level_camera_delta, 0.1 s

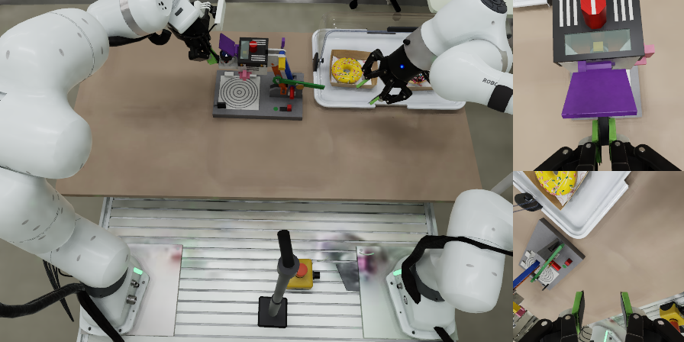R 279 851 609, -42 91 6, 60 33 -73, 48. L -125 875 741, 41 91 -2, -4 -1 -100, 13. Camera 1051, 0 91 42, 100 0 0

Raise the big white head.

R500500500500500500501 L495505500500500498487
